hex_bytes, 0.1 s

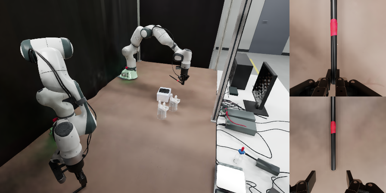R -324 786 485, 0 100 0, -67 0 74, 62. L 407 769 1556, -1 100 -3, 92 3 39, 11. Camera 854, 0 52 86, 100 0 0

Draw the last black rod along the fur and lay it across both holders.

8008008008008008004B872B6DD7A380E7FD92AFFA
